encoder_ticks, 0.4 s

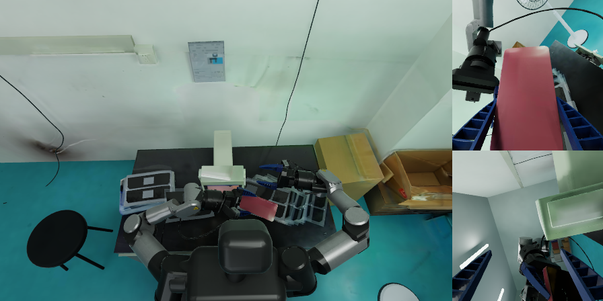R joints 107 -136 -94 -84 -25 -69 72, 420 -139 371, 18 98 3, -23 7 -97, 101. L joints -55 56 -37 -126 -83 -43 -17, 299 -87 326, 2 -92 -38, -62 29 -73, 82. Camera -83 11 1365, 55 1 -84, -3 -100 -3
3267,501,975,1093,1769,1262,2873,101,1422,2687,1629,613,1108,1554,1851,82

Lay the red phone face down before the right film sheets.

3263,504,976,1090,1770,1270,2874,102,1425,2538,1461,612,805,1544,1459,66
